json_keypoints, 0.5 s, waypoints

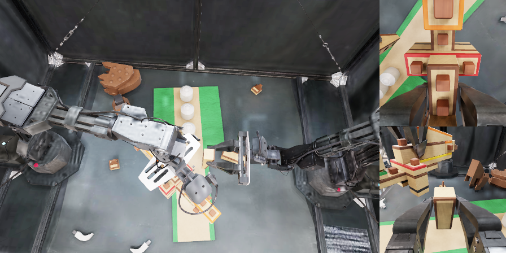R -11 -66 171, -1 100 -2, 100 1 1, 31. L -76 42 228, 5 4 -100, -76 66 -1, 31. Camera -260 -17 867, 44 2 -90, 8 -100 1
{"right": {"points": [-9.1, -185.8, 173.3, -36.4, -66.2, 171.2, 14.7, -65.5, 171.7]}, "left": {"points": [-81.9, 37.0, 347.5, -95.2, 58.3, 227.4, -56.9, 25.1, 228.0]}}

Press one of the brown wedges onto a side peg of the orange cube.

{"right": {"points": [-9.6, -182.9, 175.2, -21.6, -63.1, 175.3, -1.6, -62.7, 175.2]}, "left": {"points": [-106.8, 12.7, 329.0, -102.9, 23.8, 209.1, -96.8, 4.8, 209.2]}}
